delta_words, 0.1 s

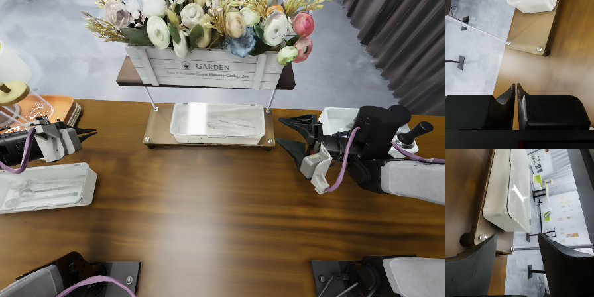R 153 428 273, -94 17 28, -4 -92 39, 61. L -313 383 245, 65 47 60, 24 62 -75, 3. Camera 546, 0 89 46, 100 0 0

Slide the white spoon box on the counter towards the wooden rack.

R right 15 down 13 near 8 tipnear 2 cw 4 tipright 1 open 1 L left 47 down 7 near 9 tipnear 5 ccw 9 tipleft 3 close 2
